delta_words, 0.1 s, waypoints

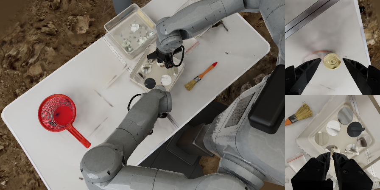R 93 994 401, 0 100 -1, -97 0 -24, 9. L 0 1034 115, -18 97 -18, 13 -16 -98, 65. Camera 1060, 0 97 23, 100 0 0

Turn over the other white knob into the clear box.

R right 1 down 18 near 2 tipaway 0 close 9 L left 1 near 1 tipaway 0 open 1
